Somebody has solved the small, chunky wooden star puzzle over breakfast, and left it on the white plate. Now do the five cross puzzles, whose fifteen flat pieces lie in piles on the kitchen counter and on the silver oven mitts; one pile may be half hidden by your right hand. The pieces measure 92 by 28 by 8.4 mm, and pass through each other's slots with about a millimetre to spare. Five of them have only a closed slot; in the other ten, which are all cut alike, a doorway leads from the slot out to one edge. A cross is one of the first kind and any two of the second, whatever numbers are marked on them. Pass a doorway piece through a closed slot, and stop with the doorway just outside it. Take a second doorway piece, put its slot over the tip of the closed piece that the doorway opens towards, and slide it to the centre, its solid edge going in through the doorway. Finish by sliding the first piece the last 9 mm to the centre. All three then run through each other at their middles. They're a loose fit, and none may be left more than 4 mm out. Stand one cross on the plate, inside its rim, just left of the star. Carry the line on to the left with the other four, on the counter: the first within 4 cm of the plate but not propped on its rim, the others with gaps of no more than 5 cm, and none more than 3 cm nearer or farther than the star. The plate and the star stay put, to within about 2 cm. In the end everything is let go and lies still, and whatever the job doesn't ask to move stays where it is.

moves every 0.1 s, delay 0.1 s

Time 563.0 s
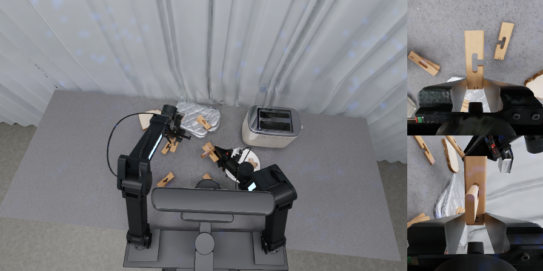C567 R516724330435517574510405530027 L474731347520596518409511541027

L541455468520515484490
L539456464520516484490
L537462463519516484490
L534466463519516485490
L533475473516513487490
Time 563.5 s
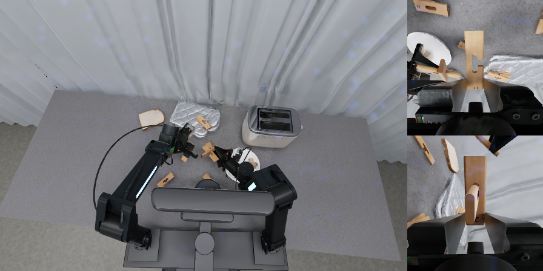C567 R516724330435517574510405530027 L491714328549580534425518564027

L534481483514511489490
L526489496509507493490
L519493504505503496490
L510495507503501498490
L504495505
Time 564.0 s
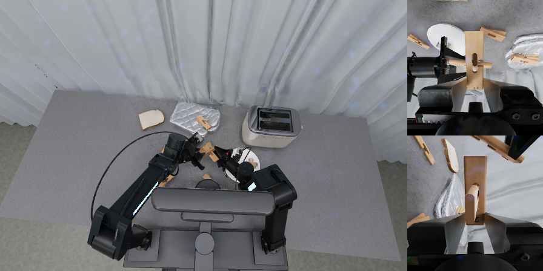C567 R516724330435517574510405530027 L503710321562570537437516576027

L501494503
L501494502
L501495502
L501495502
L501495502
L500496501
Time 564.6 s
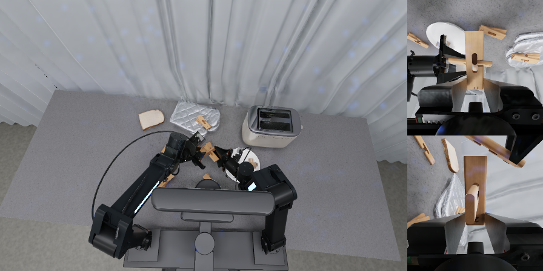C567 R516724330435517574510405530027 L503709322562569537437516576027

L500498501
hold
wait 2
L503502501
L506504502499499501490
L506505503
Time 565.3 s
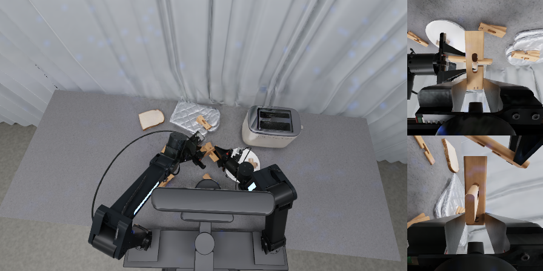C567 R516724330435517574510405530027 L504709322562568538437515576027

L504506503
L502505502
L501504502
L500503503
L499504503
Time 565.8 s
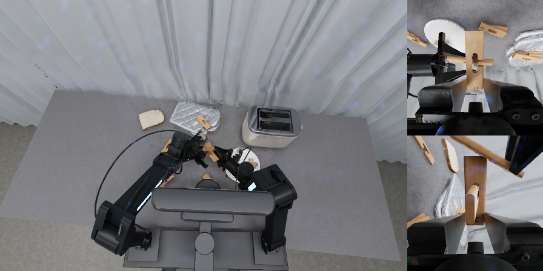C567 R516724330435517574510405530027 L506710323562569538436515575027

L498503502
L498503502
L498504500
L497506499
L496507497500500499490
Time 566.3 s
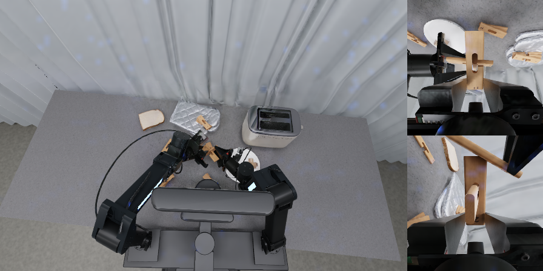C567 R516724330435517574510405530027 L506711324562569538436516575027

L496507496
L496506496503499497490
L496505497505499495490
L496504497506498493490
L497503498507498492490
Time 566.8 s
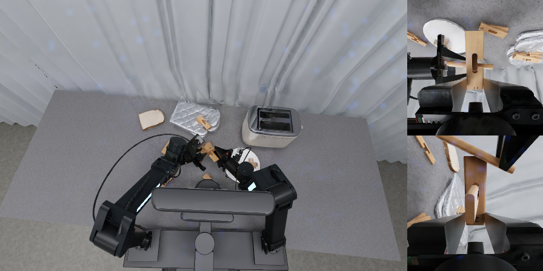C567 R516725330435518574509405531027 L504713322566563541437516576027

R500498501 L497502498507497491490
R500498501 L497502499507497491490
R500498501 L498502499506498492490
R500498500 L498502500505498494490
L499503500504498495490
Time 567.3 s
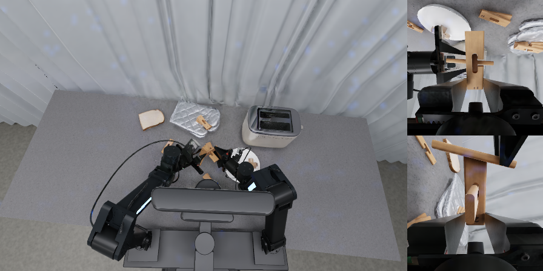C567 R515725330435518574509405531027 L504712322572548550437515576027

L499503500504499495490
L500502500503499495490
L501502500503499495490
L501501501503498495490
L502500501504498495490
